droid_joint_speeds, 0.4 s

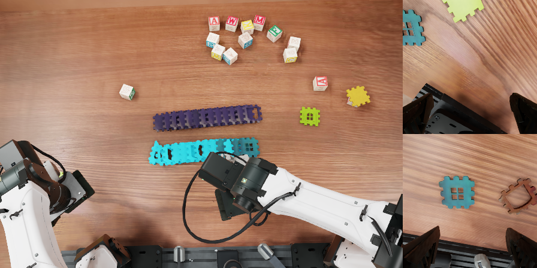R joints 58 88 52 -53 0 45, 129 -43 74, -1 0 -100, 23 -97 0, 76. L joints 34 67 41 -63 -2 -5, 131 351 99, -1 3 -100, 65 -76 -3, 79. Camera 34 33 887, 31 2 -95, -2 -100 -3

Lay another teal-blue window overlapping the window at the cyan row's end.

[0.00, 0.00, 0.00, 0.00, 0.00, 0.00, 0.20, 0.60, 0.27, 0.15, 0.10, 0.01, 0.48, 0.16]
